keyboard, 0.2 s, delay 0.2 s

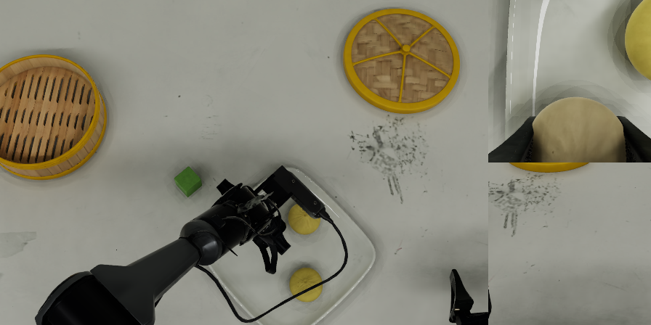R 369 911 160, -7 44 89, 100 0 8, 100. L 24 976 269, 11 96 24, 69 9 -72, 42. Camera 1013, 0 94 35, 100 0 0

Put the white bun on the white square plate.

L> x8
